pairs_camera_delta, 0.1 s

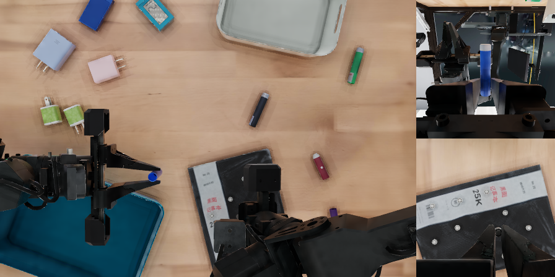R 54 127 758, -33 -2 95, 1 -100 -2, 6. L -79 52 684, 100 0 4, 0 -100 -4, 14. Camera 858, 1 4 -100

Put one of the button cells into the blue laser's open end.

R: position x=-35 y=-30 z=-37 rotation rx=+0.0 ry=-3.6 rz=-0.1 grip=-6 | L: position x=+0 y=+0 z=+0 rotation rx=+0.0 ry=+0.1 rz=+0.0 grip=-14
